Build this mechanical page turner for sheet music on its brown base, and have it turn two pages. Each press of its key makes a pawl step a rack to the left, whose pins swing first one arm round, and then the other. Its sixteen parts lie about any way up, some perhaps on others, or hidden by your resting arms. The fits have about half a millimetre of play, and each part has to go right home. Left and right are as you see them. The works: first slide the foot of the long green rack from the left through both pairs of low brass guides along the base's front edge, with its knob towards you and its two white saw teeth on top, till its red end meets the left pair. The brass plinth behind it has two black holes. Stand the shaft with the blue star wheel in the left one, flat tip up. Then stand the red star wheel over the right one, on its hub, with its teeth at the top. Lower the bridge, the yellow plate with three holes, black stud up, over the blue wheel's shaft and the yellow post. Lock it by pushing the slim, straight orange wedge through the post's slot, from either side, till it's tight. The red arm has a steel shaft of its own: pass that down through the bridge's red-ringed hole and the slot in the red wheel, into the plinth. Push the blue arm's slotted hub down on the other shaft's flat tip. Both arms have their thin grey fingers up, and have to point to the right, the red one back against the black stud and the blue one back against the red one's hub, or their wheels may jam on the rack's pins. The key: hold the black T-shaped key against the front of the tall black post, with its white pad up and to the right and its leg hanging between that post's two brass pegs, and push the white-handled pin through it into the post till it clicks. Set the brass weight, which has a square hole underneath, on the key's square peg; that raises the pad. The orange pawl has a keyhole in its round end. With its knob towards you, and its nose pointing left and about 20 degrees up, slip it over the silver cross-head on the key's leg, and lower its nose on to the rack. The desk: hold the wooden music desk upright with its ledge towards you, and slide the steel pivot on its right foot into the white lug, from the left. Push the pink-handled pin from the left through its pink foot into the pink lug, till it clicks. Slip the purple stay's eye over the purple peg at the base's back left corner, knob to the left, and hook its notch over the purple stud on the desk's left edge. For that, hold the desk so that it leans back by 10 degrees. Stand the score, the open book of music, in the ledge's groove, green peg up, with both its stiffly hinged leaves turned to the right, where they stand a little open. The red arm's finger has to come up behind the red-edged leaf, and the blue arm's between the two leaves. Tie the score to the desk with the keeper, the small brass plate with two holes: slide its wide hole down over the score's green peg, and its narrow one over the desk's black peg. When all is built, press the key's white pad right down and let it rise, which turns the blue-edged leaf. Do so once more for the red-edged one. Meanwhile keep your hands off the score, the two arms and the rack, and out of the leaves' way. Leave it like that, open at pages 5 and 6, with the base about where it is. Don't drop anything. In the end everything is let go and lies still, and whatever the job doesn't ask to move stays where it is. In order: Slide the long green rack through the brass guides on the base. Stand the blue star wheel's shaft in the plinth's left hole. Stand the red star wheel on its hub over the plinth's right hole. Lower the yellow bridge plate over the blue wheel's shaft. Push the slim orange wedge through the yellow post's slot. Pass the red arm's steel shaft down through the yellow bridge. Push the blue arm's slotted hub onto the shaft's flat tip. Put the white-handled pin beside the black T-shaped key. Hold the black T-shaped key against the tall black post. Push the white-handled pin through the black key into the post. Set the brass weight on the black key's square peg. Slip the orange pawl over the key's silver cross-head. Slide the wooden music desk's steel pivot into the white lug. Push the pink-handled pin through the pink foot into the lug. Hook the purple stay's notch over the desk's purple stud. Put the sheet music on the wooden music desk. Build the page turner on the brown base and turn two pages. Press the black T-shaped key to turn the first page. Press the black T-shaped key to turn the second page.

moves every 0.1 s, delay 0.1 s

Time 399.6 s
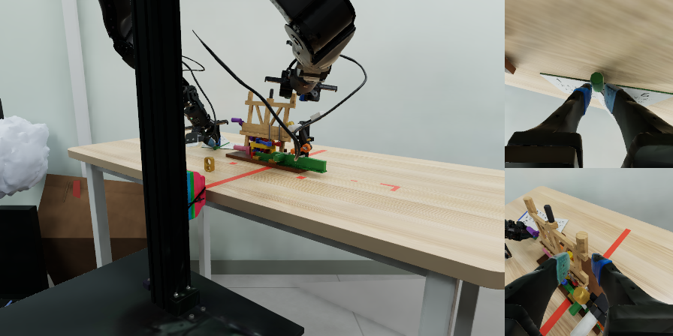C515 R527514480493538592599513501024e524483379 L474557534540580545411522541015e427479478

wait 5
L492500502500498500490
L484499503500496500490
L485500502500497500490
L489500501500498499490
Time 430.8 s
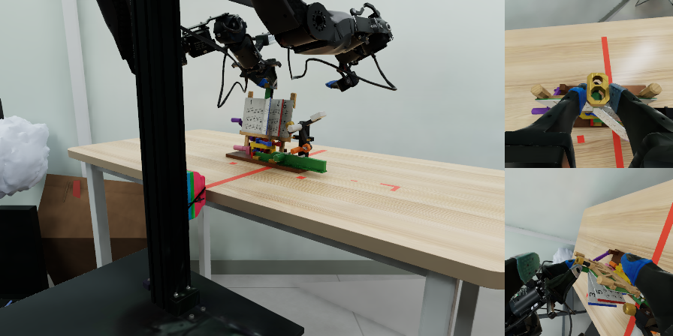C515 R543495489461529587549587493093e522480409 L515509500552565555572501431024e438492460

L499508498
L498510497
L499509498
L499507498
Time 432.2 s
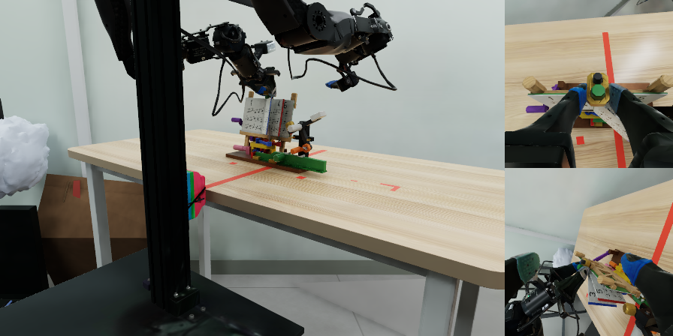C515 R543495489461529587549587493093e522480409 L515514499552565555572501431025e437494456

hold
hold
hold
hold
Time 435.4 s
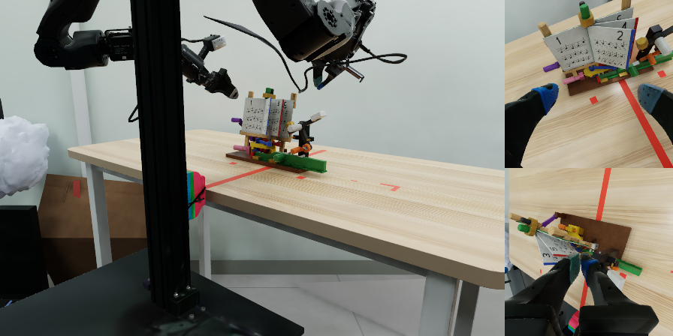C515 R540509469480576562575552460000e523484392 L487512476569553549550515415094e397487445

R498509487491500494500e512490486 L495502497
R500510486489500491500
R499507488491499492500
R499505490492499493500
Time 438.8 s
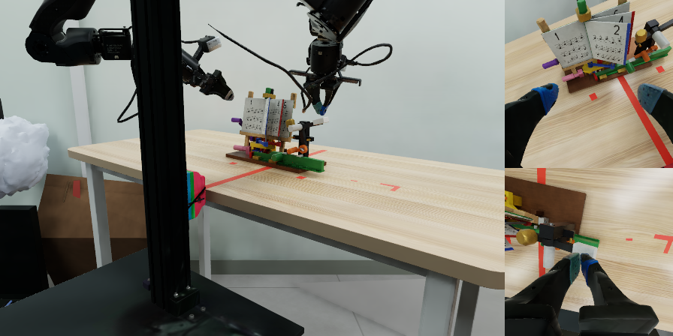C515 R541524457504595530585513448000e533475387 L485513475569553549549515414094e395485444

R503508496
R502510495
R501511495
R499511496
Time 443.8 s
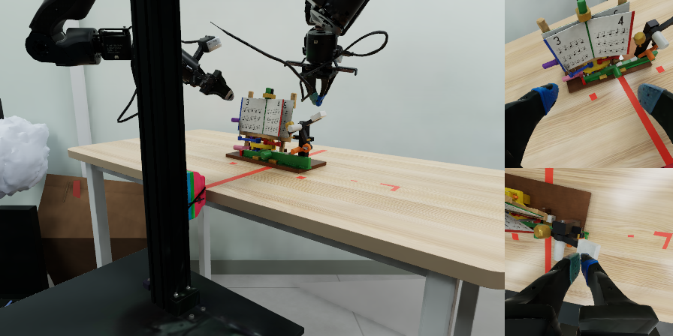C515 R538518458504596529585512448000e534473388 L485513475569553549549515414094e395485444

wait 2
R500503499
R500506499
R500508499
R500508499499500500500
R500508499
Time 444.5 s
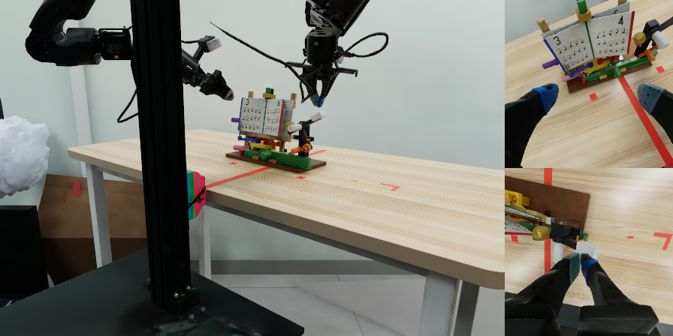C515 R539519458505596529584512447000e534473388 L485513475569553549549515414094e395485444

R501508498
R500509497
R501509497e502498498
R501509497e502497498
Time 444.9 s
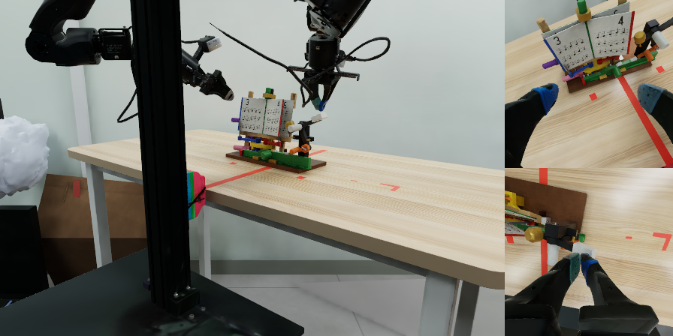C515 R540522458505596529584512447000e534474388 L485513475569553549549515414094e395485444

R502508496
R503507497
R502508496
R502508496
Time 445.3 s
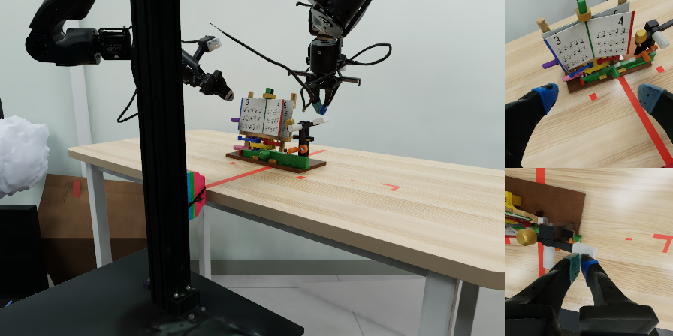C515 R541523457505595530584512448000e534473387 L485513475569553549549515414094e395485444

R501510495
R501511495
R500511495
R499511496
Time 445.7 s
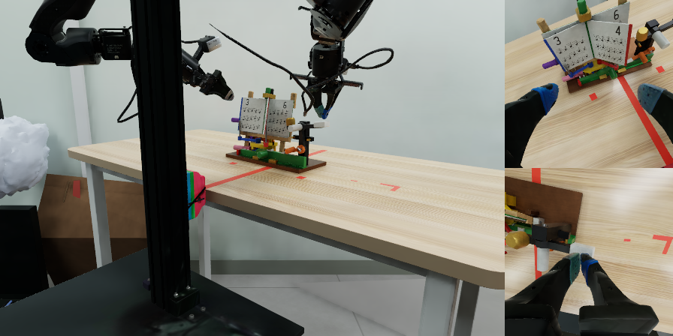C515 R542526457505595530584512448000e534474387 L485513475569553549549515414094e395485444

R499511497
R497512497
R497511497
R496512498
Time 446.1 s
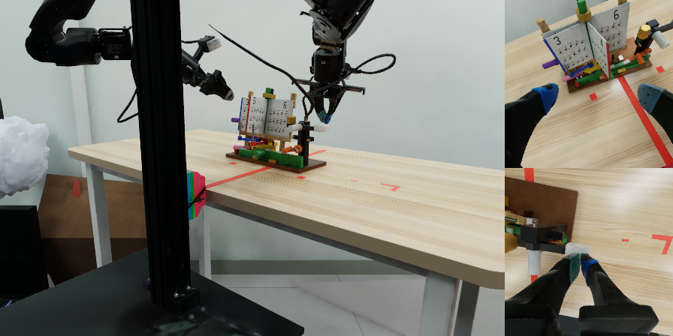C515 R543529456506595529584511447000e533474386 L485513475569553549549515414094e395485444

R496511499
R496511499
R495511499
R495511499
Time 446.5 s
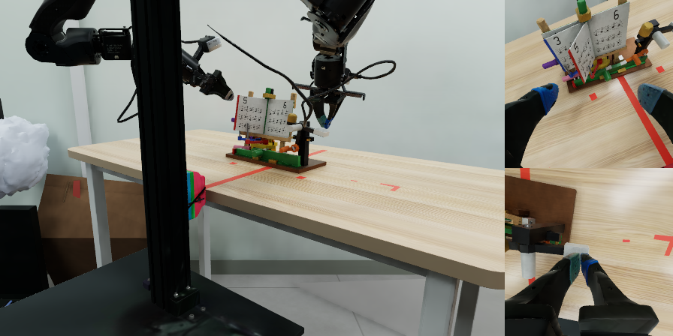C515 R543532456506595529584511447000e532475386 L485513475569553549549515414094e395485444

R495512499
R495511500
R495511500
R495507500
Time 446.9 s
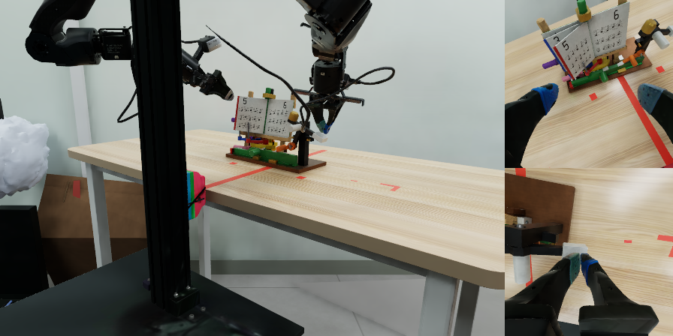C515 R543534456506596529584511447000e532476387 L485513475569553549549515414094e395485444

R495505499
R496503500
R496503500
R496503500
R496503500
R497502500
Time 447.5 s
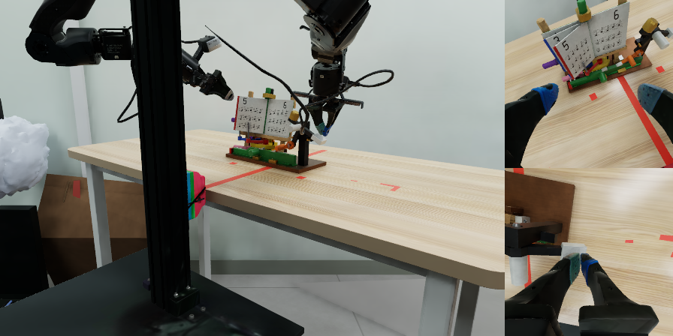C515 R543535455505596529584511447000e531477387 L485513475569553549549515414094e395485444

R497502500
R497502500
R498501500
R498501500
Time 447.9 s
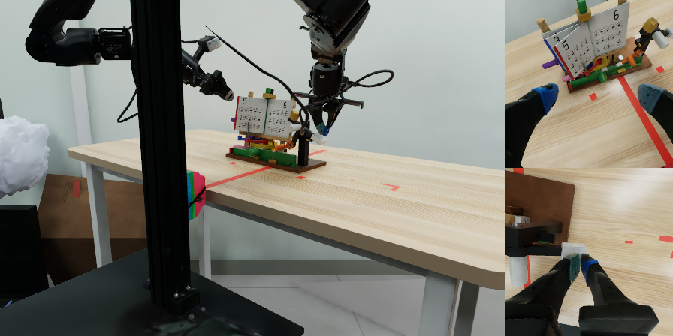C515 R543535455506596529584511447000e531477387 L485513475569553549549515414094e395485444

R498501500
R498494500
R498487499
R500482500
R504480500
R506479502
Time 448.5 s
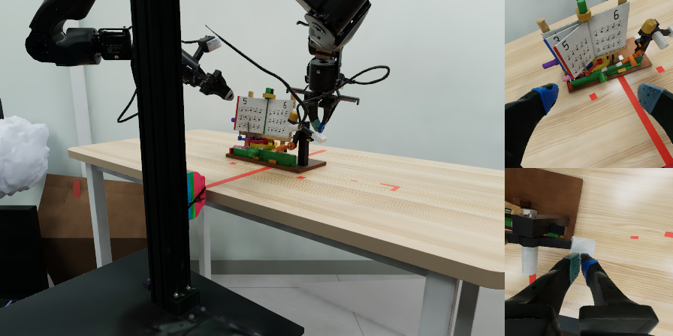C515 R540533455503596528585512449000e532476387 L485513475569553549549515414094e395485444

R505479503
R504479504
R503480505
R500481506
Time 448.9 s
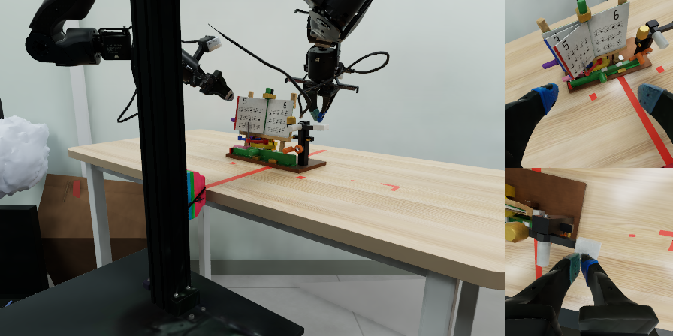C515 R539526456503596527585512449000e533474387 L485513475569553549549515414094e395485444

R499482508
R501481506
R504479503
R506485501
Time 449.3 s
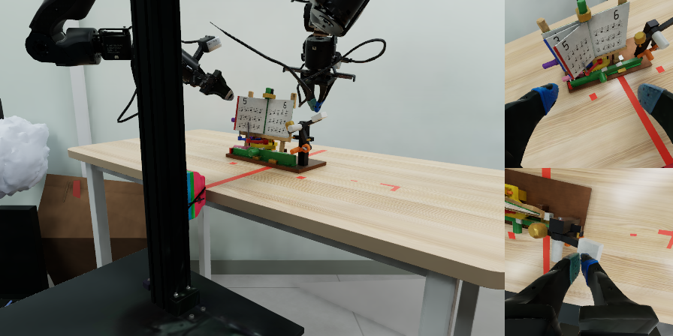C515 R537520458503596527585512449000e534473388 L485513475569553549549515414094e395485444

R507492501
R507495500
R506495500
R506495500
R506496500
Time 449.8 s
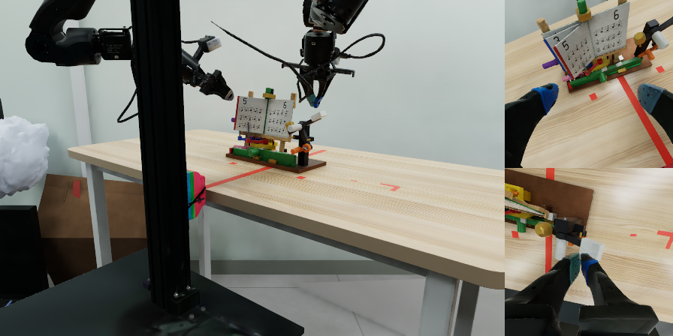C515 R537519458503596528585512449000e535472389 L485513475569553549549515414094e395485444

R505496500
R503498500
R502499500
hold
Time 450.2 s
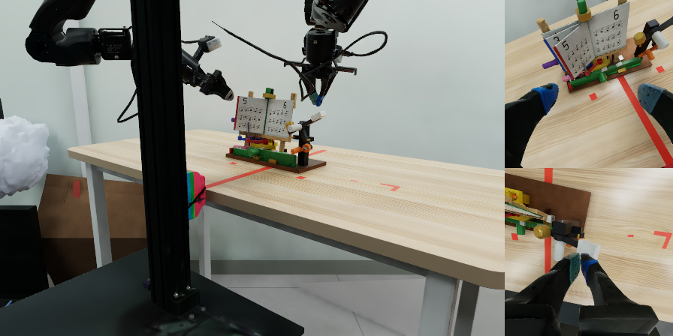C515 R538518458504596528585512448000e535471388 L485513475569553549549515414094e395485444

hold
R500490498
R500480496
R500474497501500500540
R499475497500500500540
R499476496500500500540
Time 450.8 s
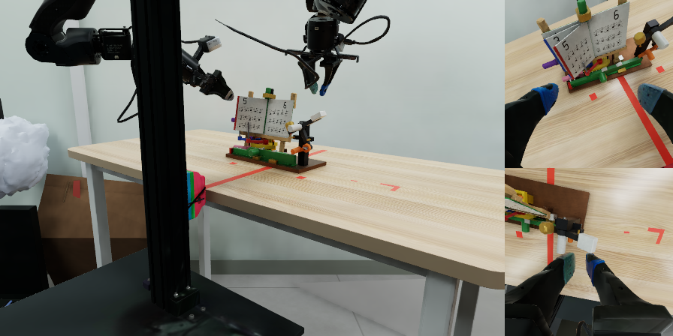C515 R538511456504596528584511447021e537469387 L485513475569553549549515414094e395485444

R499475496501500500540e509482496
R499485498501500500540e507485497
R501496500500499499534
R498502499499499500518
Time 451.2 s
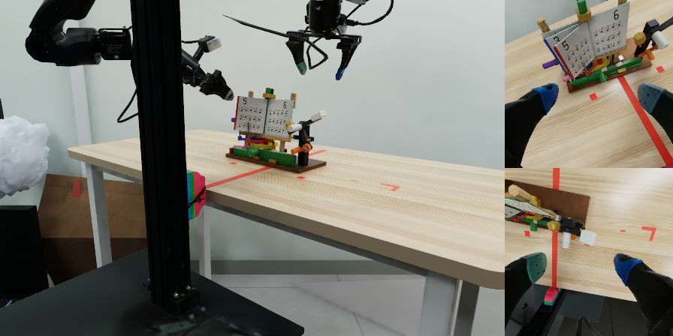C515 R539502456505596529584512447082e539463387 L485513475569553549549515414094e395485444

R498502499499499500506
R498502499
R499502500
hold
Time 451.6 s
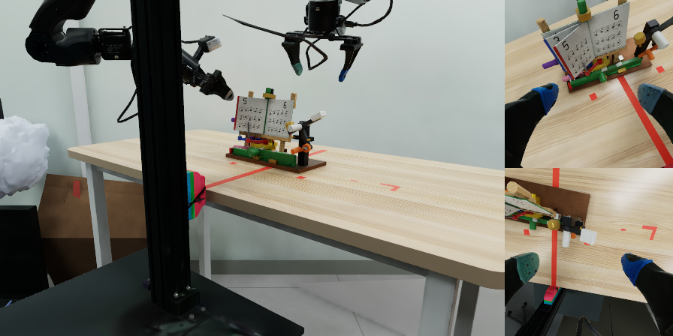C515 R538503455505596528584512447094e539463387 L485513475569553549549515414094e395485444

hold
hold
hold
hold
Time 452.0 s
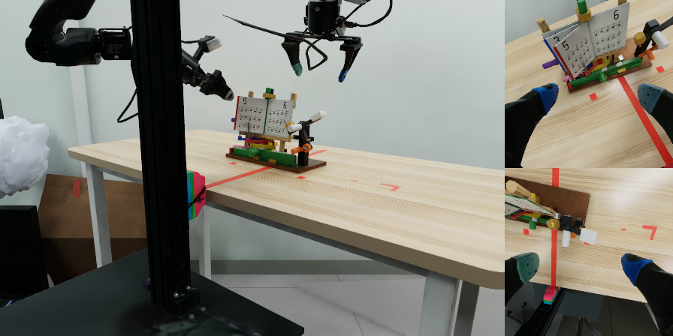C515 R538503455505596528584511447094e539463387 L485513475569553549549515414094e395485444

hold
hold
hold
hold
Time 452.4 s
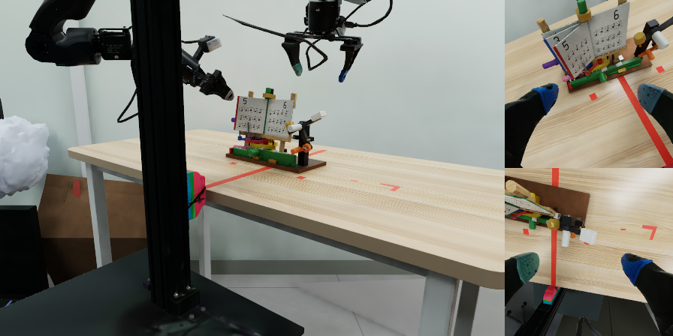C515 R538503455505596528584511447094e539463387 L485513475569553549549515414094e395485444

hold
hold
hold
hold
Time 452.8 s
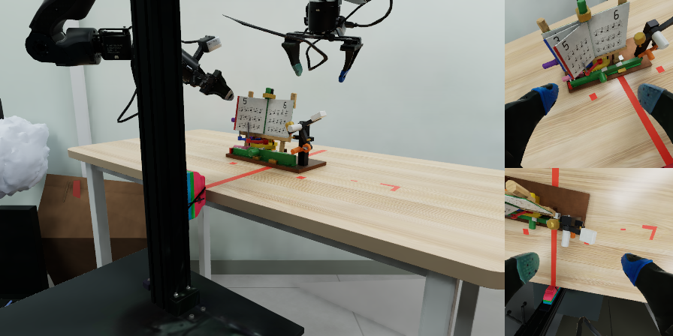C515 R538503455505596528584511447094e539463387 L485513475569553549549515414094e395485444

done
